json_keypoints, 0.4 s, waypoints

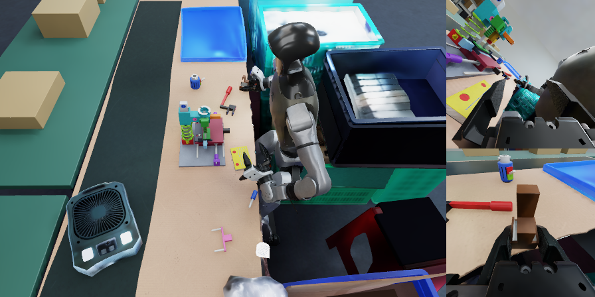R 110 -362 13, 87 -31 -39, -33 -94 1, 34. L 122 89 102, 31 -90 29, -69 0 73, 69. Camera 260 737 948, -3 -61 -79, -100 5 0
{"right": {"points": [5.8, -325.0, 59.4, 119.0, -336.5, 12.7, 101.3, -387.1, 13.0]}, "left": {"points": [84.3, 197.2, 66.9, 90.9, 88.8, 134.5, 152.3, 88.8, 69.7]}}

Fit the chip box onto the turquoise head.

{"right": {"points": [3.6, -323.0, 63.5, 111.4, -351.0, 17.7, 104.7, -369.8, 17.8]}, "left": {"points": [84.1, 197.0, 66.5, 90.7, 88.5, 134.4, 152.6, 88.7, 69.0]}}
